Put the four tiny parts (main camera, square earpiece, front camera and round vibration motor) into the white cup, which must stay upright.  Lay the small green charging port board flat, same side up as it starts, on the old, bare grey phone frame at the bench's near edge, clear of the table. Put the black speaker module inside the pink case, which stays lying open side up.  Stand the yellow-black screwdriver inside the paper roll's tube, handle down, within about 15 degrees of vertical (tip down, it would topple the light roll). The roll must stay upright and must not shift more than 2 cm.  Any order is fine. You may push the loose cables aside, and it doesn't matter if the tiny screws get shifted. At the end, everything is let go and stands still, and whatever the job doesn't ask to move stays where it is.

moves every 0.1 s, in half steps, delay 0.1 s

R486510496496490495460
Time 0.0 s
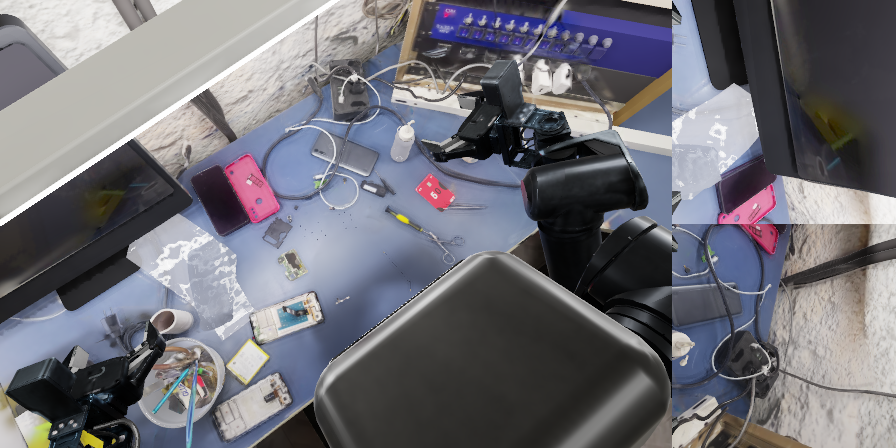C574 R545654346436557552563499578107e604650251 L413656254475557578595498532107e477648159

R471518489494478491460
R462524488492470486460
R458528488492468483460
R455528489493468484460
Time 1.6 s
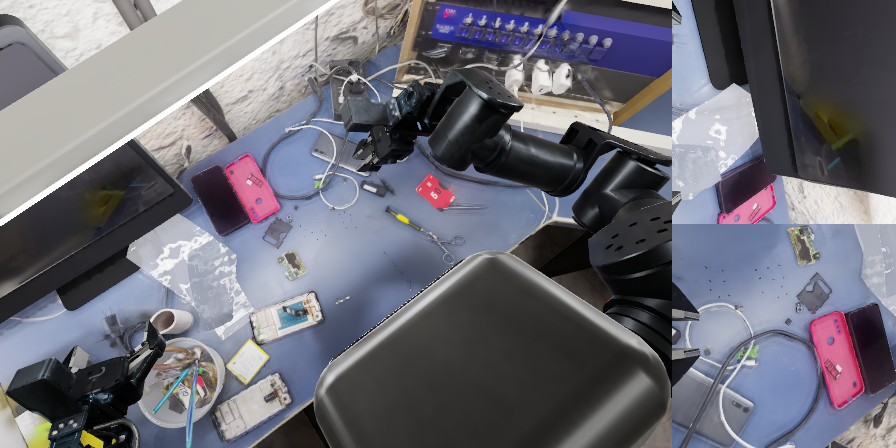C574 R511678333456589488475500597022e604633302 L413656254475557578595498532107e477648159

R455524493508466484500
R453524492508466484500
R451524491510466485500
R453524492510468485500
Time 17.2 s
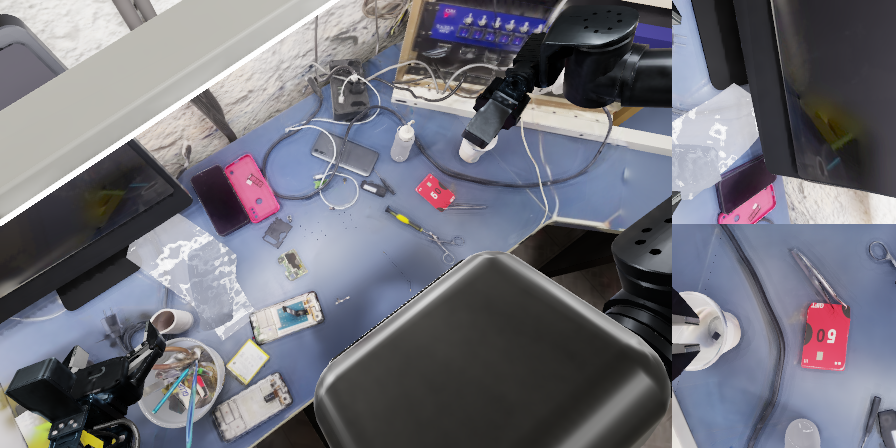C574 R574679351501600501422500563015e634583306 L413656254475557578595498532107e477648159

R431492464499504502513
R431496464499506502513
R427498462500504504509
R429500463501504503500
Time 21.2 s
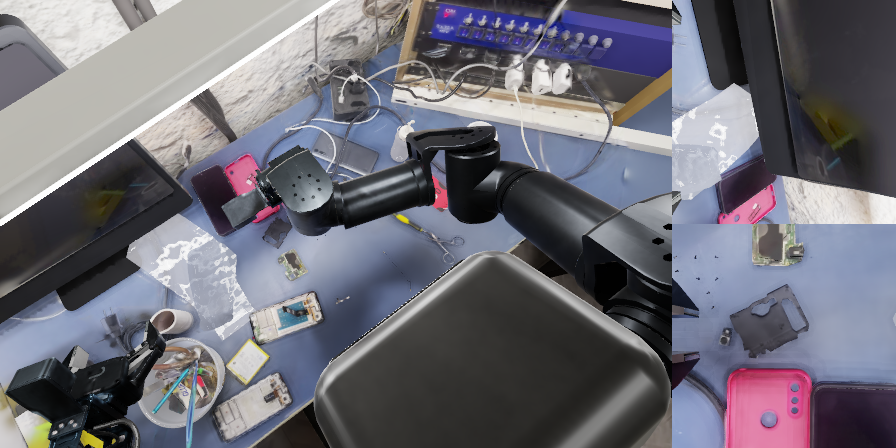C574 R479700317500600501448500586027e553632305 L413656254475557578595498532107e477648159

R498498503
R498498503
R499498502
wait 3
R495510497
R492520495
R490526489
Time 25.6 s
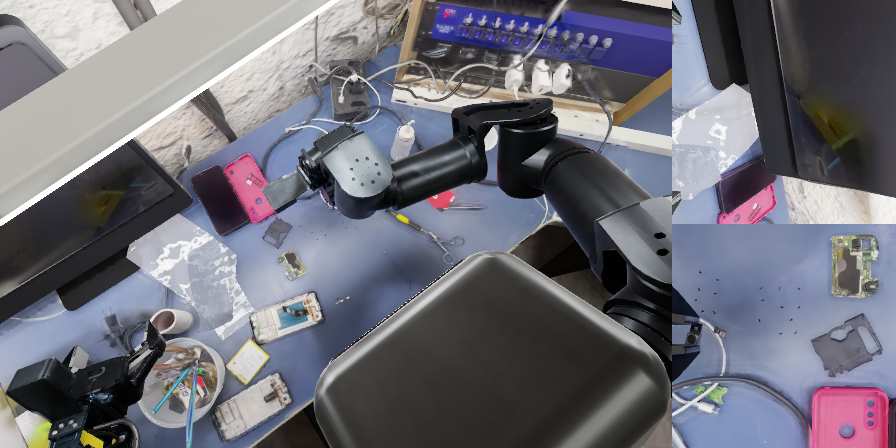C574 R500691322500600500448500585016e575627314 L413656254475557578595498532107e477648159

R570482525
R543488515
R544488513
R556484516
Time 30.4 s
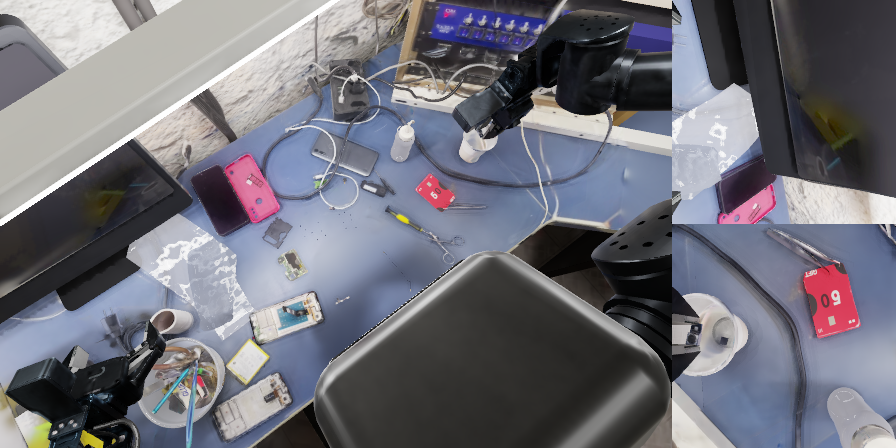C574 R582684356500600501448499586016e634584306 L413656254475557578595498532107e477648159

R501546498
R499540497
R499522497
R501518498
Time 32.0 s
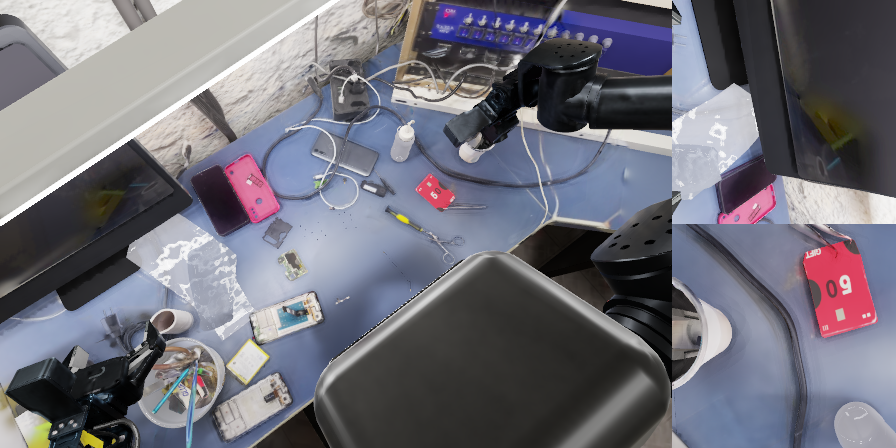C574 R582696356500600501448499586023e632593306 L413656254475557578595498532107e477648159

hold
hold
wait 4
R500486500
R500472500
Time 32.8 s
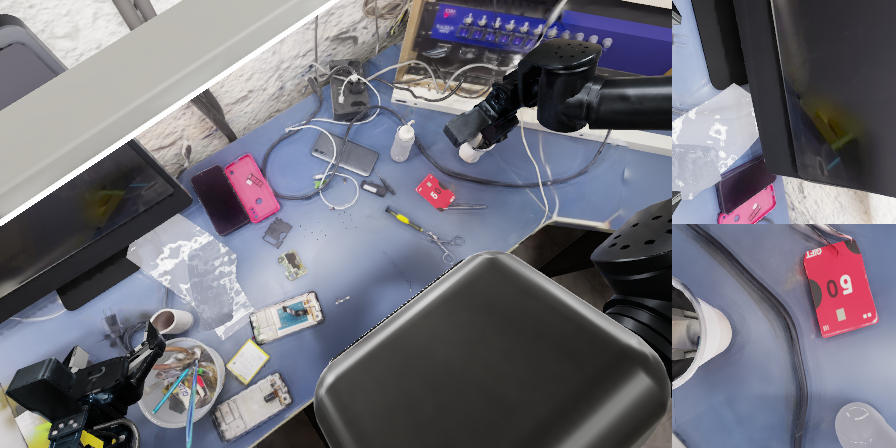C574 R582695356500600500448500586023e633591306 L413656254475557578595498532107e477648159

R501452503
R500438504
R483422497502502501500
R468414487
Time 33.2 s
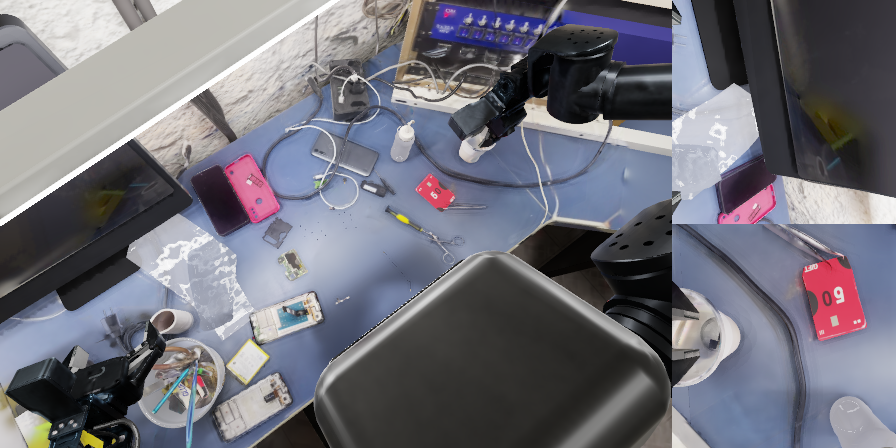C574 R580683354500600499450501586023e633586306 L413656254475557578595498532107e477648159

R448444477502504501500
R440480472503508499500
R427498462499506502500
R448498474
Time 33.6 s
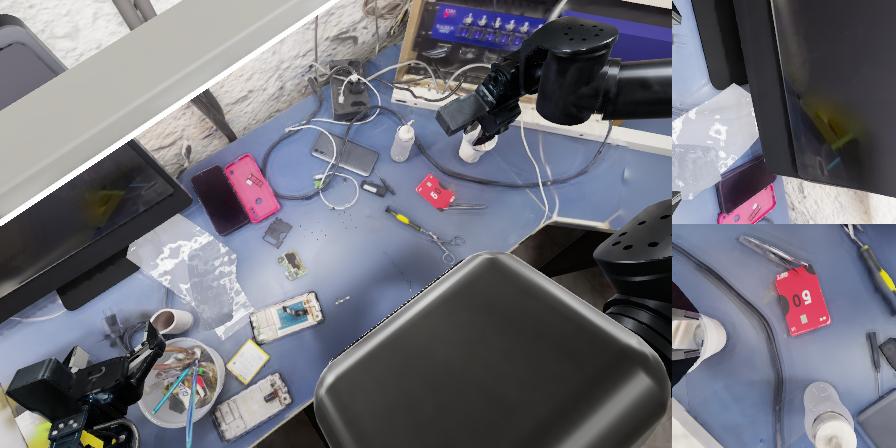C574 R571679349502600500454501589023e633587307 L413656254475557578595498532107e477648159

R449498475501504503500
R443498471502508501500
R425502458500506504500
R449500473
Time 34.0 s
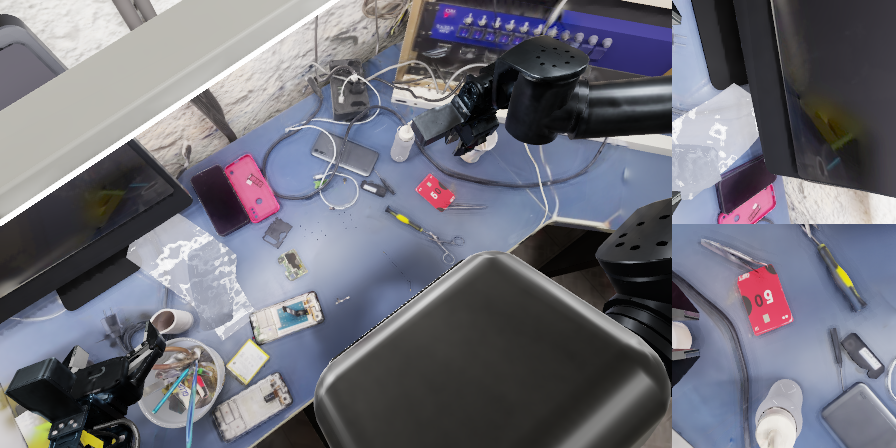C574 R560679343501600501458500591023e627598309 L413656254475557578595498532107e477648159

R449502473498504503500
R442504473500508500500
R426506463499506502500e446572511
R445502475e464548505
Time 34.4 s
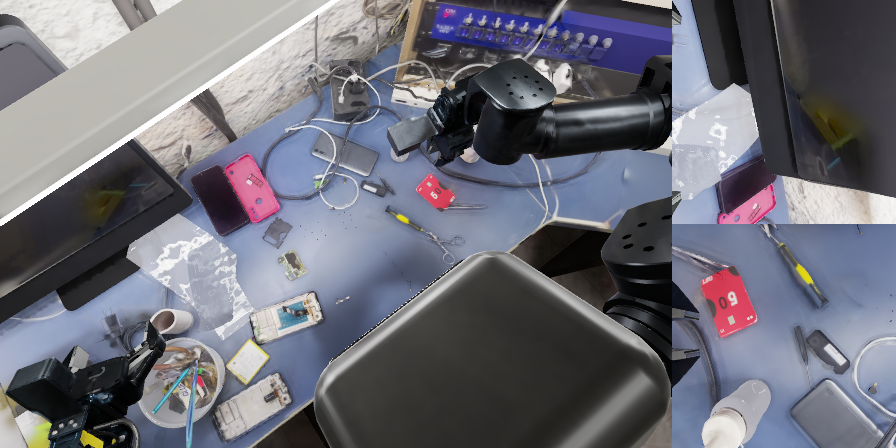C574 R549680337501600500463500593023e619609311 L413656254475557578595498532107e477648159

R447508476498504503500
R442510480502508501500
R427514473499508502500
R450508483
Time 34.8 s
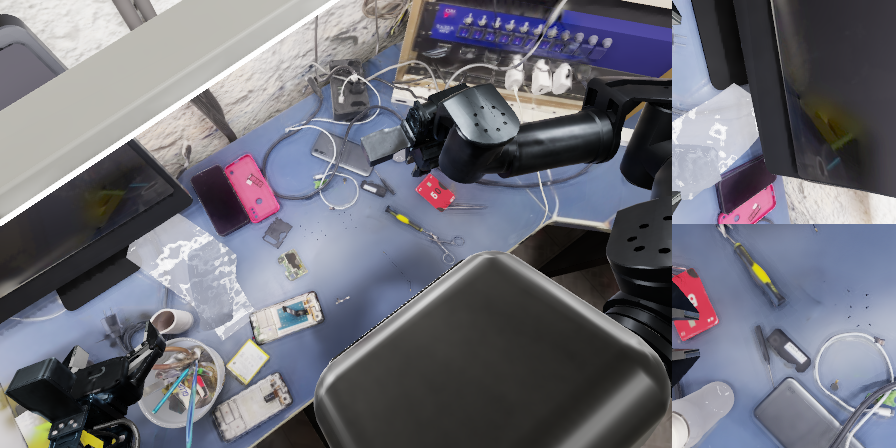C574 R538683333501600500468500595023e609617313 L413656254475557578595498532107e477648159

R449508487501504503500
R442512487502508501500
R428518479500508500500
R451510488
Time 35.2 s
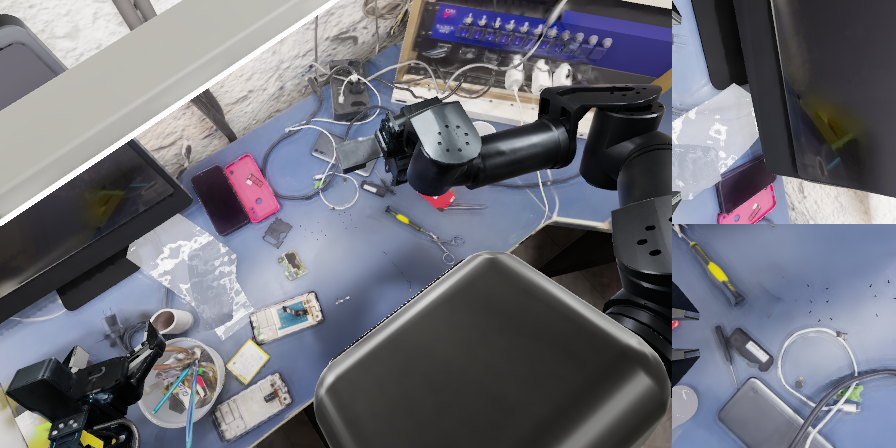C574 R527686329500600500472500596023e597622314 L413656254475557578595498532107e477648159

R451508488500504500500
R441514489500508500500
R428520479499508502500
R455518481
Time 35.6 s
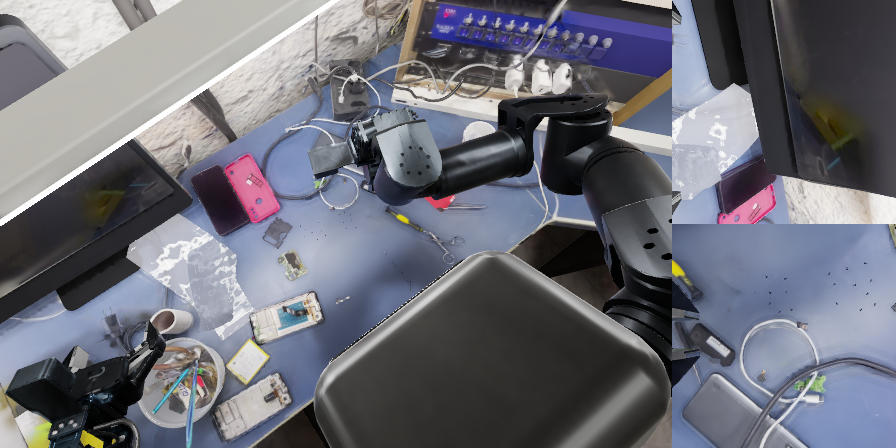C574 R517688328500600501477499597023e586628313 L413656254475557578595498532107e477648159

R456518480497506501500
R442516483500508500500
R432524474497508501500
R454516483497506501500
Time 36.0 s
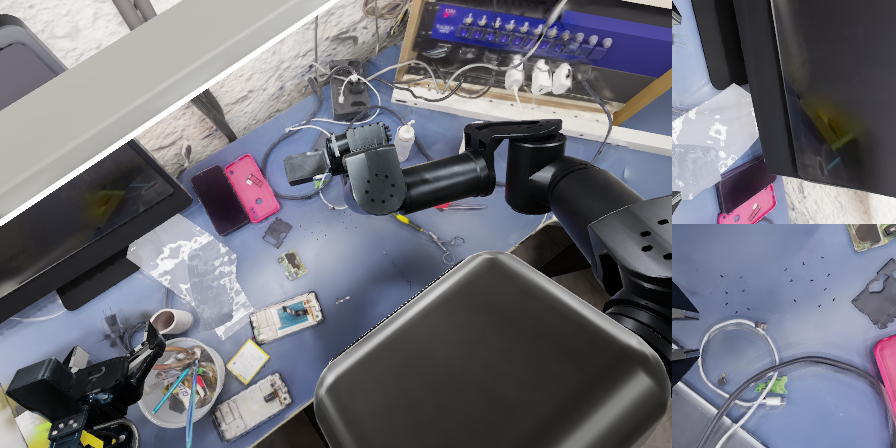C574 R506692324500600501481499598023e574634307 L413656254475557578595498532107e477648159

R456514484500506500500
R444520484500510500500
R433526475497510501500
R456516484499506502500
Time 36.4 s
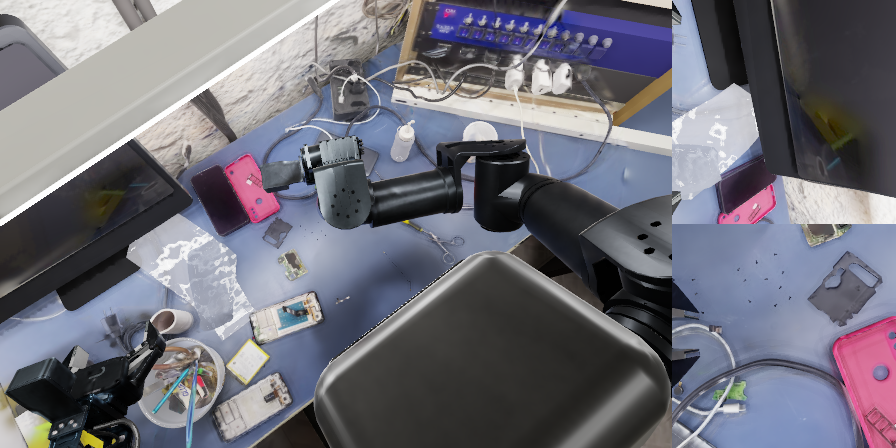C574 R496696321500600501487499599023e564638301 L413656254475557578595498532107e477648159

R470528488
R474546493
R484534488
R496532491
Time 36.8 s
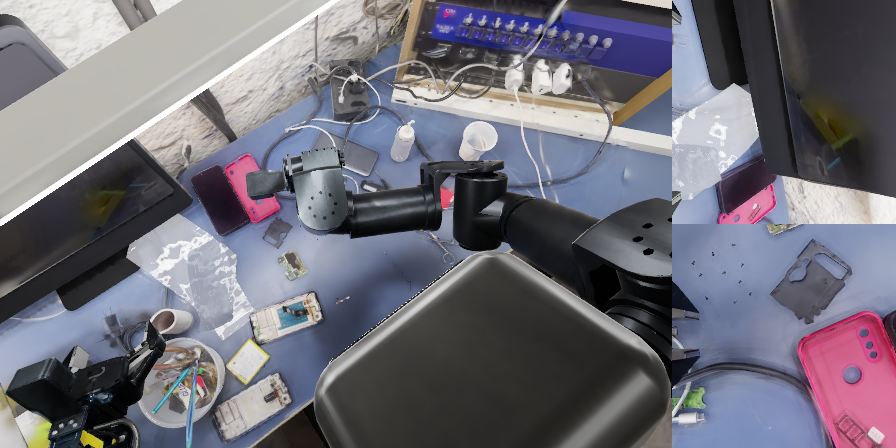C574 R490702319500600501487499599023e557641295 L413656254475557578595498532107e477648159

R503538499
R506534494
R515516498
R522504502
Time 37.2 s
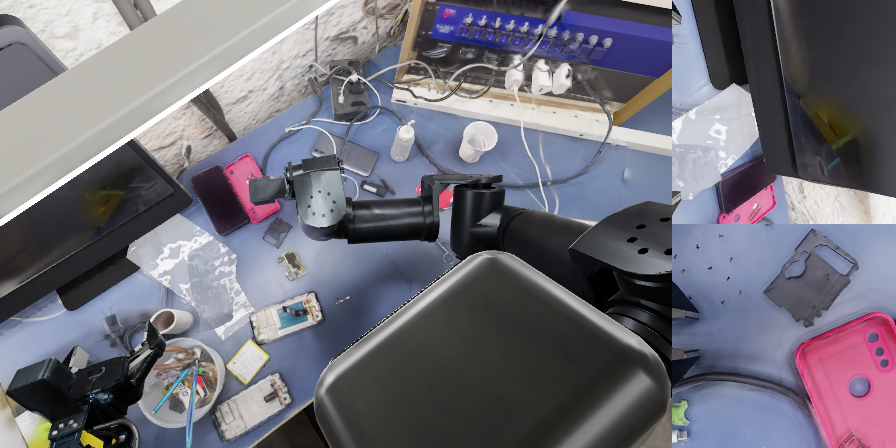C574 R492708319500600500487500599023e558643292 L413656254475557578595498532107e477648159

R524502503
R513500501
R511500502
R512498503
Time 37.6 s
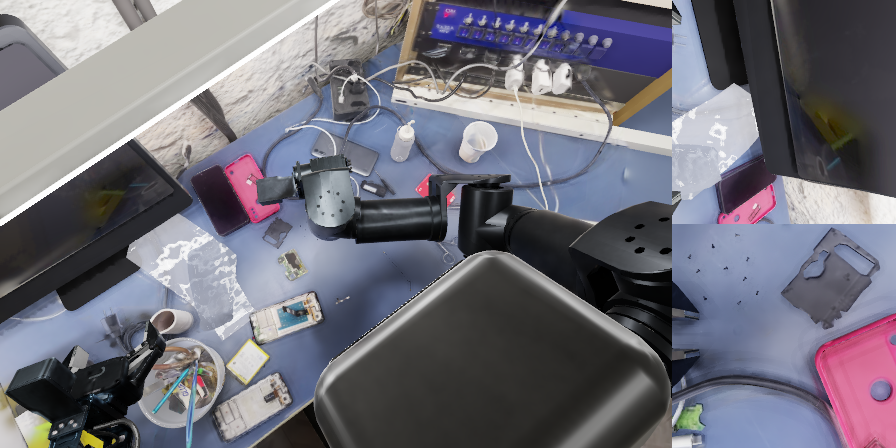C574 R495708320500600500487500599023e561644292 L413656254475557578595498532107e477648159

R514500504
R512500503
R511498502
R511498502
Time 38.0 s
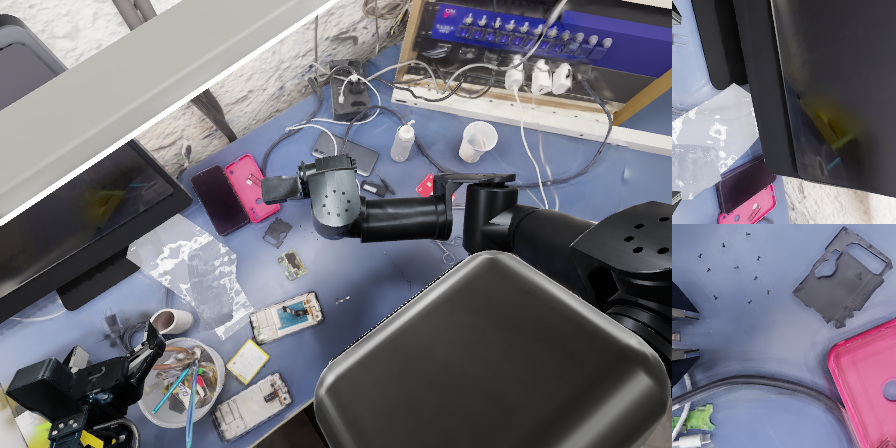C574 R497708320500600500487500599023e563644293 L413656254475557578595498532107e477648159

R511500502
R506500501
hold
hold
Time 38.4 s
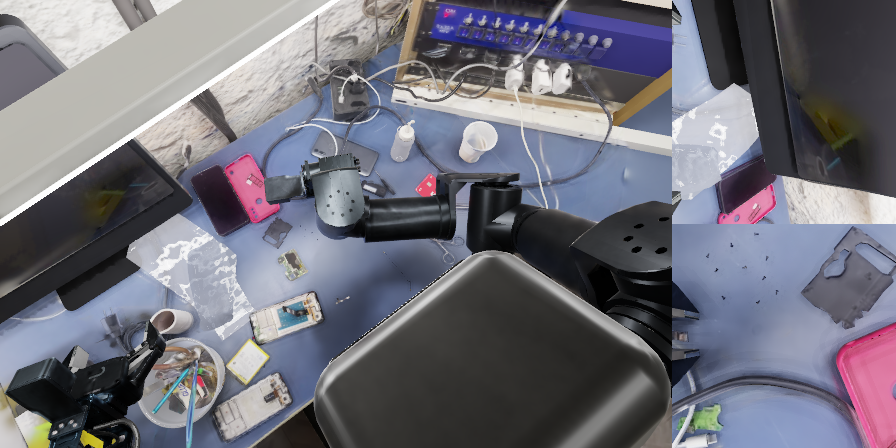C574 R498708320500600500487500599023e564644293 L413656254475557578595498532107e477648159

hold
R496494500
R488490500
R477492500
R469496500500502500500
R469502497
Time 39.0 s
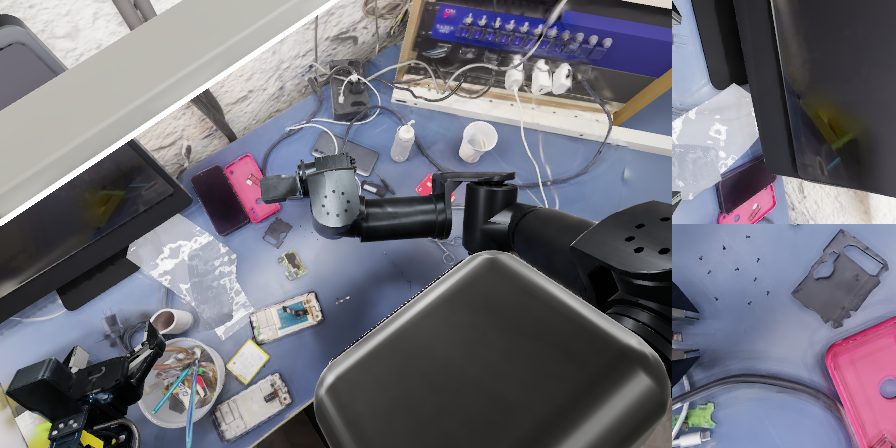C574 R495707320500600500488500599023e561643293 L413656254475557578595498532107e477648159

R469506497
R479506499
R493504500
R505500503
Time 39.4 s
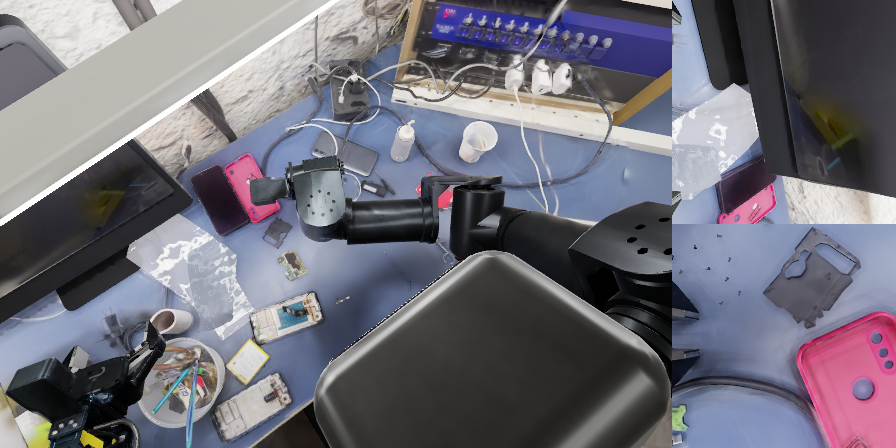C574 R491708319500600500488500599023e557643291 L413656254475557578595498532107e477648159

R511500502
R518502502
R518502502
R516502501
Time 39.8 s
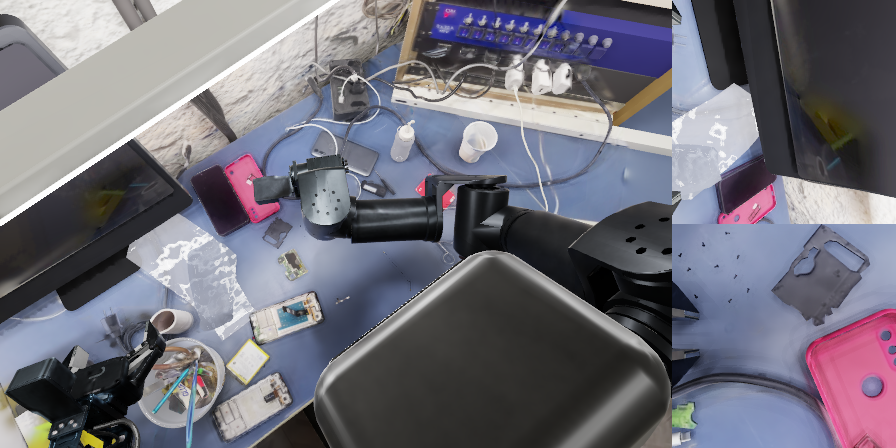C574 R494708320500600500488500599023e559643292 L413656254475557578595498532107e477648159

R513500501
R512500500
R512500500
R512502500
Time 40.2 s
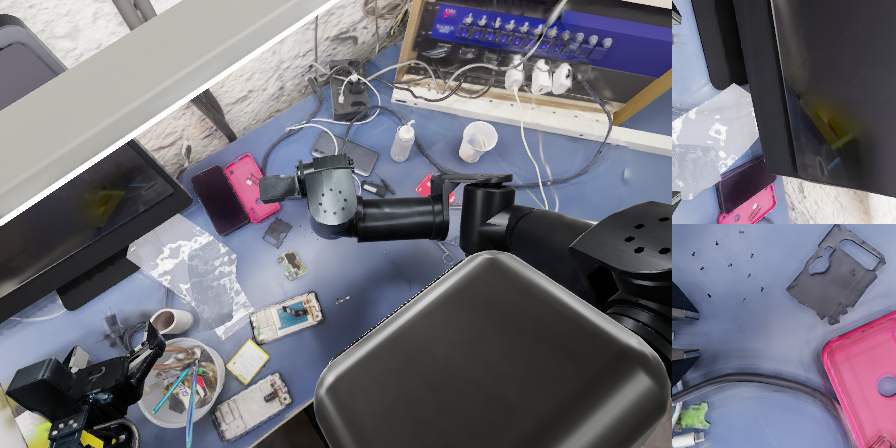C574 R496708320500600500488500599023e562644292 L413656254475557578595498532107e477648159

R512502500
R507502500
hold
hold
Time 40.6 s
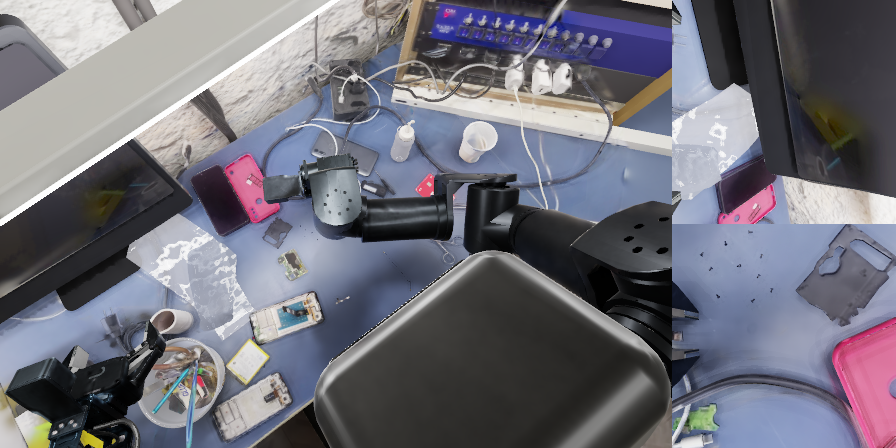C574 R497708320500600500488500599023e563644292 L413656254475557578595498532107e477648159

hold
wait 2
R500500500500500500478
R500500500500500500478
R501502498500500500488
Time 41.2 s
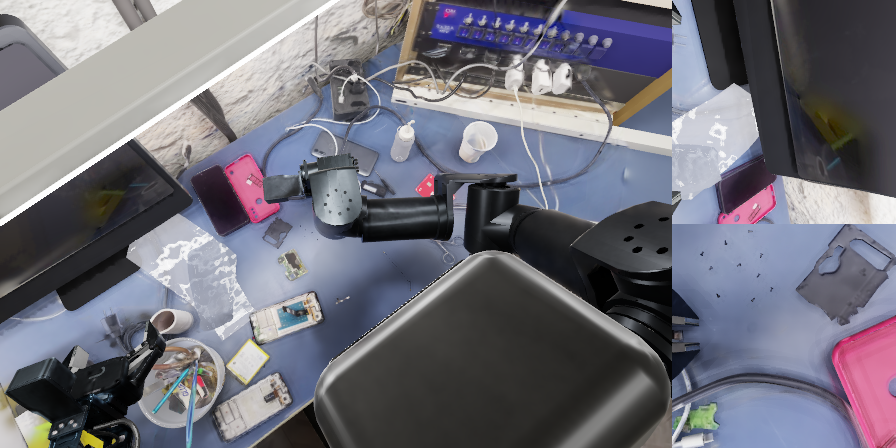C574 R497708320500600500488500599007e563644292 L413656254475557578595498532107e477648159

R500500500500500500494
R500500500501500498494
R500500500501500498494
hold
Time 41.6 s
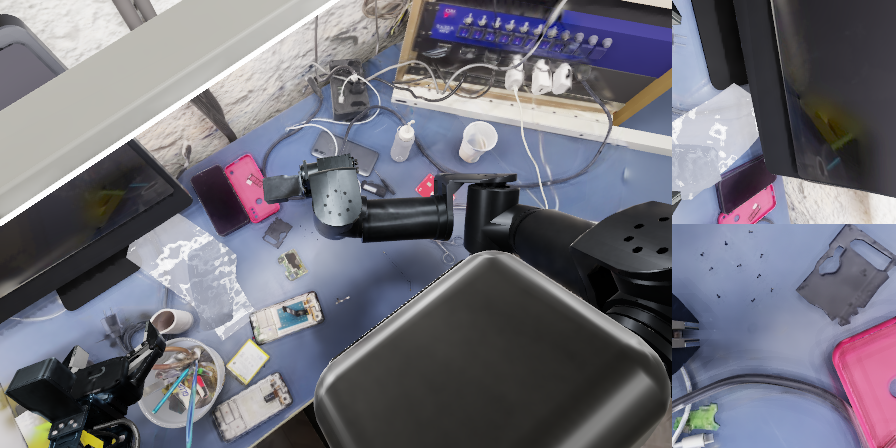C574 R497708320500600500488500599007e563644293 L413656254475557578595498532107e477648159

hold
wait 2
R500484500
R500466500
R504442509502498501494
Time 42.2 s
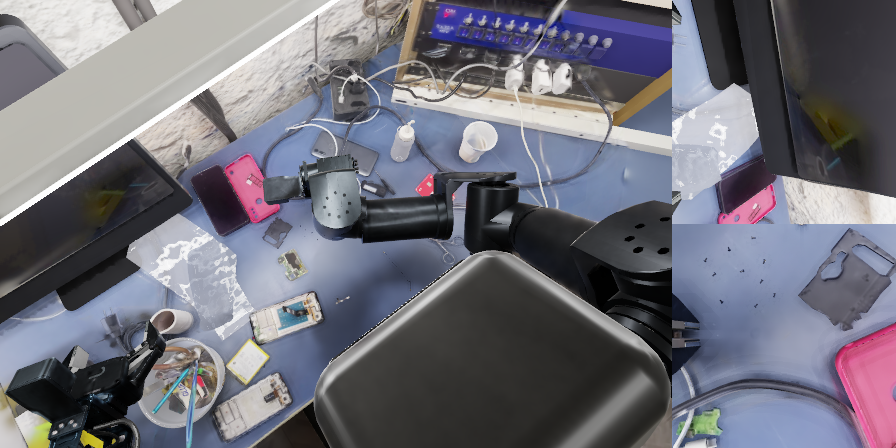C574 R498704319501600499489501599007e565642296 L413656254475557578595498532107e477648159

R510430514502496501494
R532440525503494502494
R550456526503492502494
R561464527504492500494
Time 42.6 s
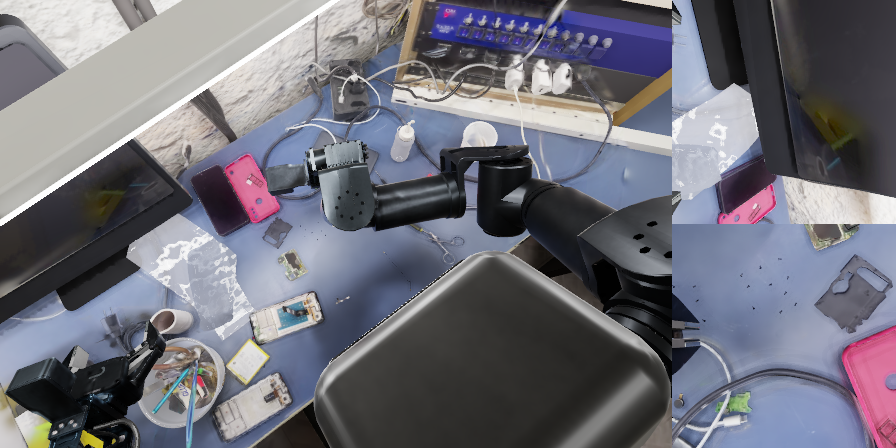C574 R504695322500600499485501599007e570638303 L413656254475557578595498532107e477648159

R537476516
R539480517502496501494
R553478517500494500494
R568476524500494500494
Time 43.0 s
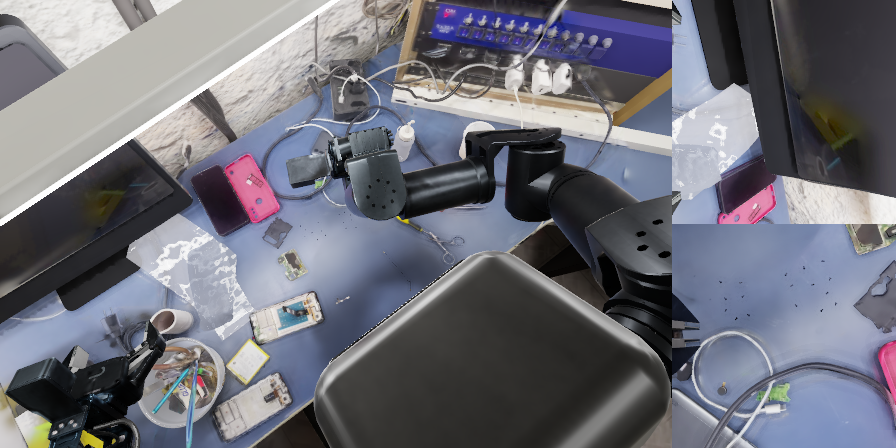C574 R514691325500600500481500598007e581634307 L413656254475557578595498532107e477648159

R545484514
R544484516502496501494e550474515
R556480516502492501494e563466516
R566470527503492499494
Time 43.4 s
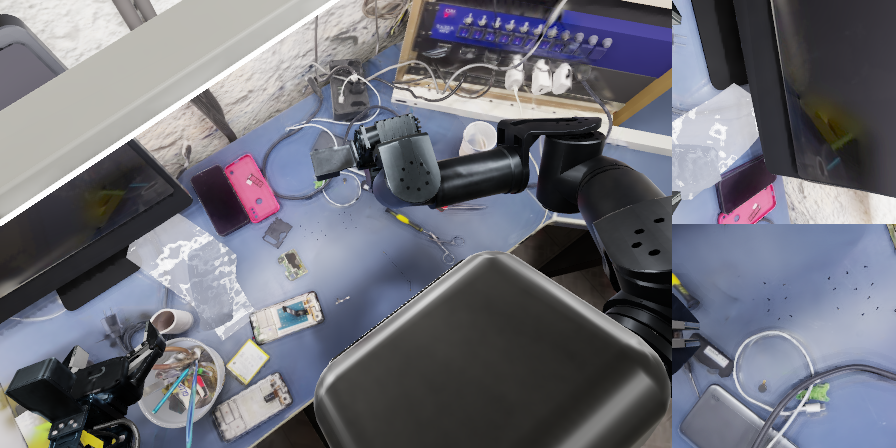C574 R525688328500600499477501597007e593630309 L413656254475557578595498532107e477648159

R543480518
R544484516502496501494
R556482516502492501494
R571478523502494501494
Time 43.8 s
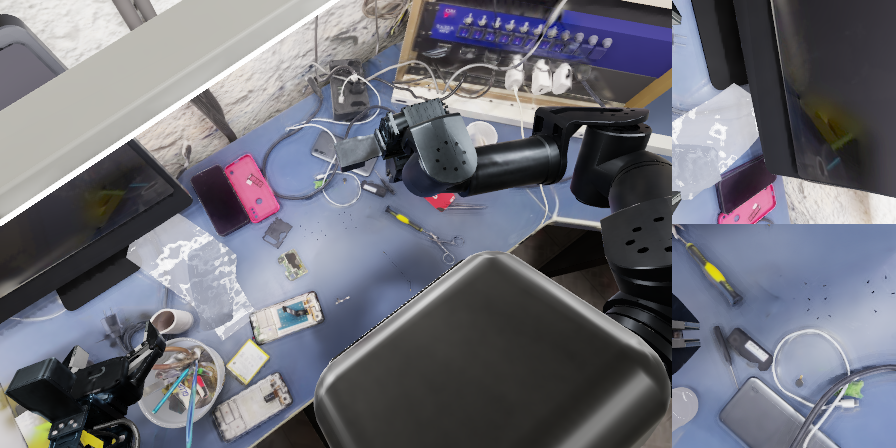C574 R535684332500600500472500596007e604625309 L413656254475557578595498532107e477648159

R545486514e548466499
R546490517501496498494e545464500
R557484526501492498494
R570484532503494499494
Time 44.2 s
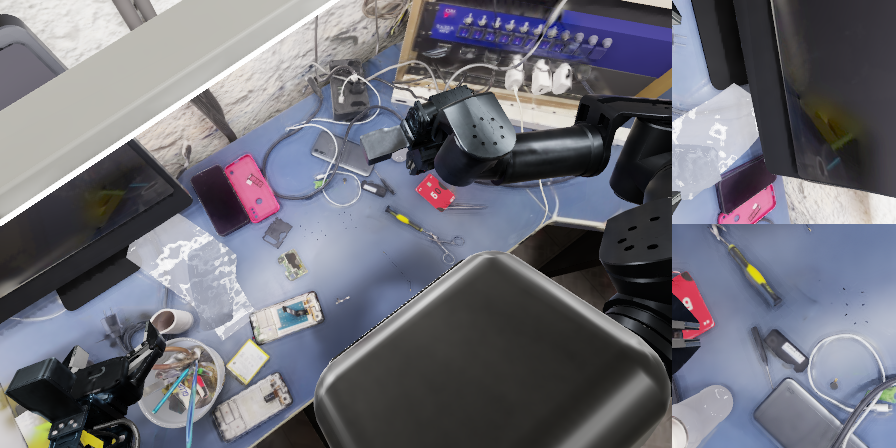C574 R547681337500600500468500595007e617618308 L413656254475557578595498532107e477648159

R547490520
R547496520500496500494
R554498527500492500494
R570496539501494498494
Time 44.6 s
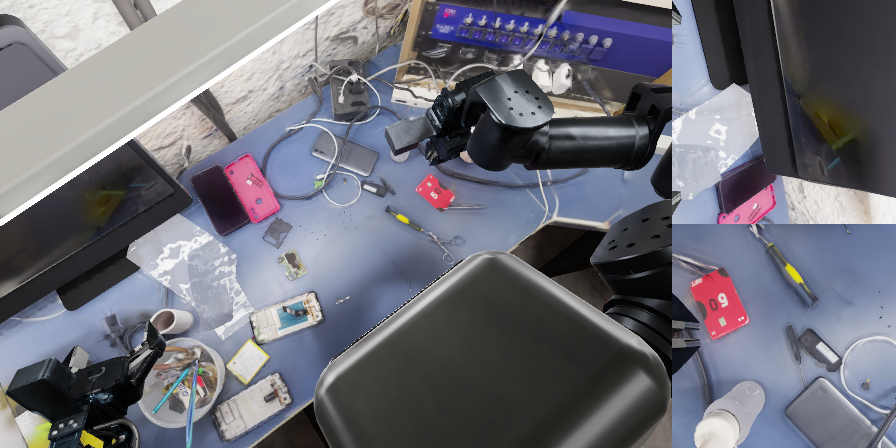C574 R556680341499600500464500593007e625611305 L413656254475557578595498532107e477648159

R549498524
R550500526502496497494
R556504531501492498494
R567502537502494497494
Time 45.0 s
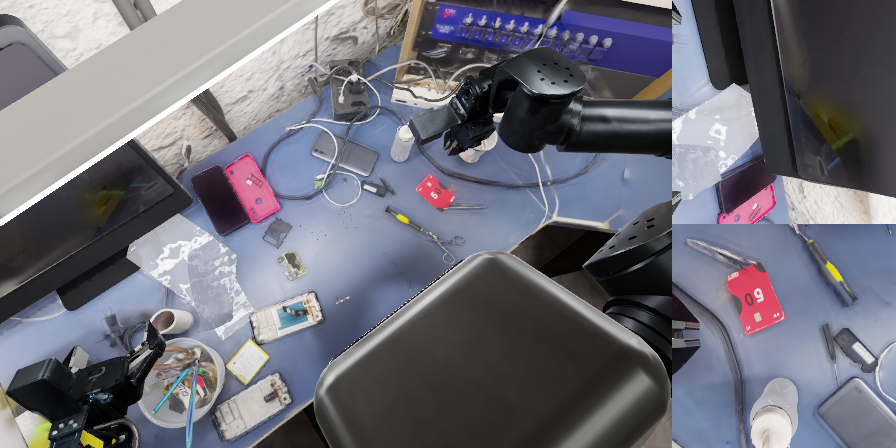C574 R566680346499600499460500592007e631601304 L413656254475557578595498532107e477648159

R550500526
R542500519
R536502518
R537500521
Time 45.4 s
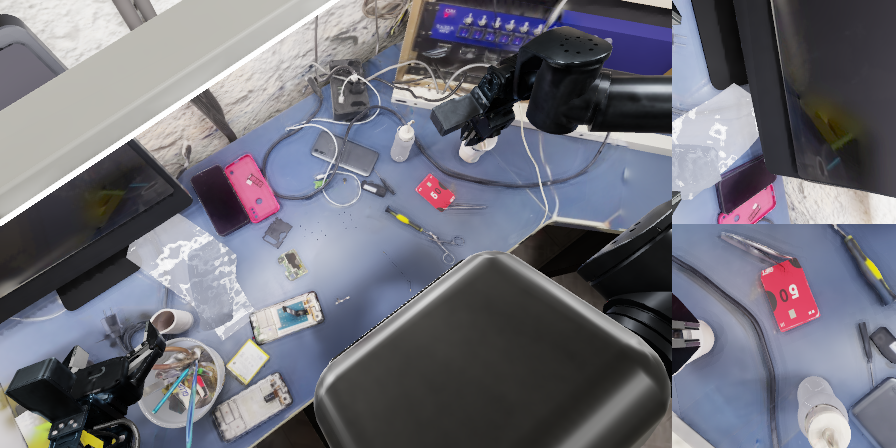C574 R574681351499600500459500591007e634591305 L413656254475557578595498532107e477648159

R530500516
R524500515
R520500510
R515500507e495468508
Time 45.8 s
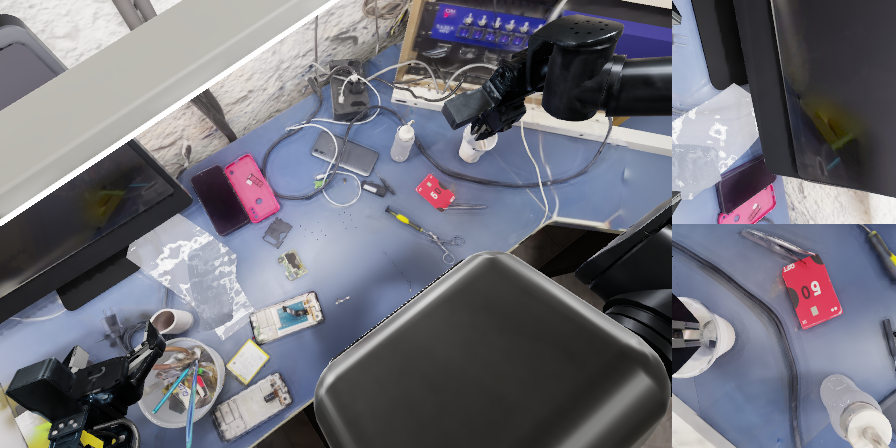C574 R579681354500600500459500591007e633583306 L413656254475557578595498532107e477648159

R515498507
R513500506
R510500506
R510500506
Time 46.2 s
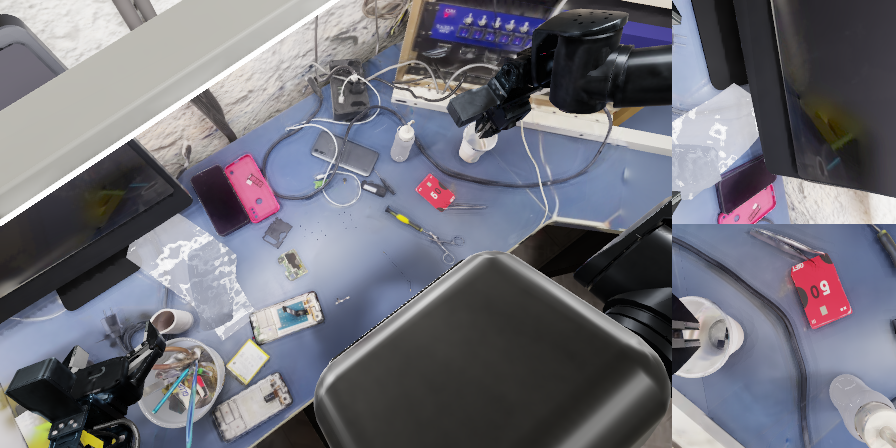C574 R581681355500600500459500591007e633579307 L413656254475557578595498532107e477648159

R507498507
R503496507
R498498503
R499498502
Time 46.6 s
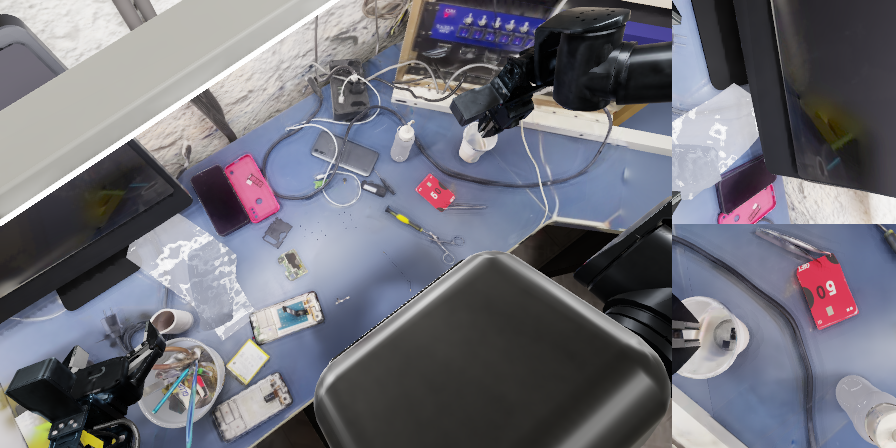C574 R582681355500600500459500591007e632578308 L413656254475557578595498532107e477648159

hold
hold
hold
hold
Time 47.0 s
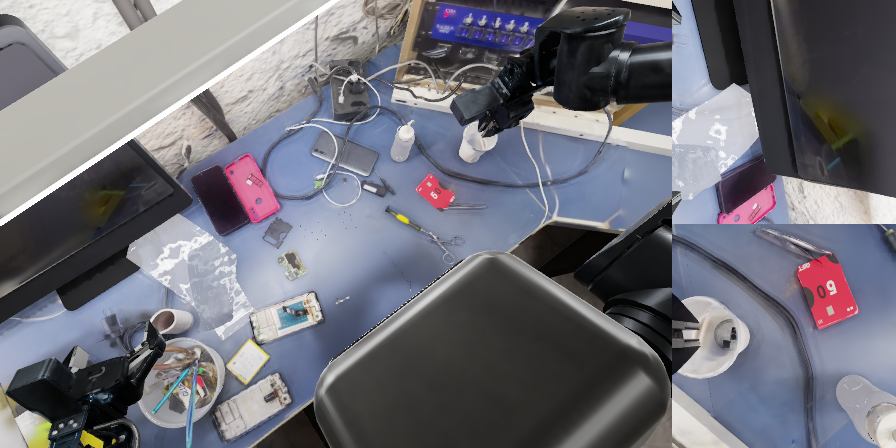C574 R582681356500600500459500591007e633581307 L413656254475557578595498532107e477648159

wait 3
R497516501
R496534502
R499552494
R495552492497504505494e504580474
R494538499
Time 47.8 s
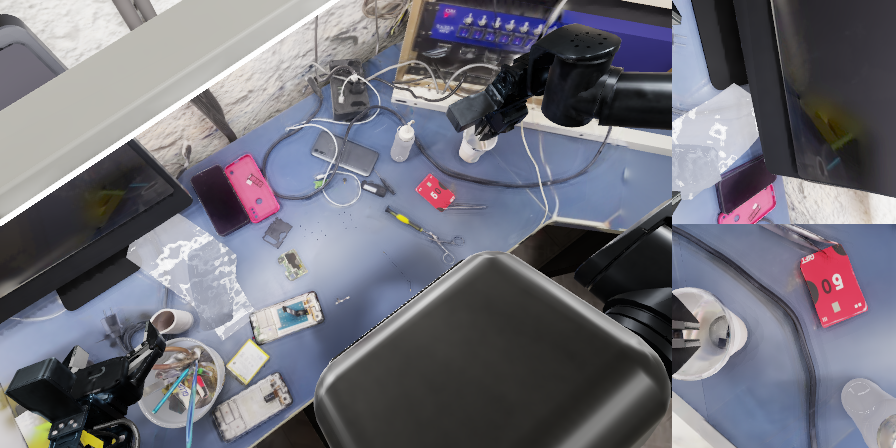C574 R582689356501600500458500591007e635593303 L413656254475557578595498532107e477648159

R497520501
R498518499
R500518500
R499520497
